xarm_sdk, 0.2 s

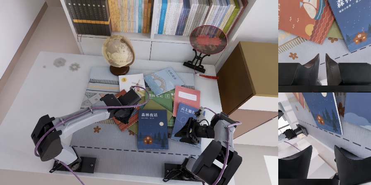R 153 -238 115, 21 72 -66, -20 -63 -75, 51. L 218 42 132, 31 -16 -94, -44 -90 1, 14. Camera -100 -35 966, 50 2 -87, 7 -100 2
right.set_servo_cartesian([153.4, -238.2, 115.3, -131.6, 0.8, -16.8])
right.set_gripper_position(498)
left.set_servo_cartesian([217.7, 41.8, 131.8, 179.6, -20.4, -26.0])
left.set_gripper_position(134)

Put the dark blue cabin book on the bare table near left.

right.set_servo_cartesian([150.6, -232.8, 113.6, -128.3, 0.3, -16.2])
right.set_gripper_position(490)
left.set_servo_cartesian([213.6, 18.7, 121.1, 179.6, -20.5, -25.9])
left.set_gripper_position(55)
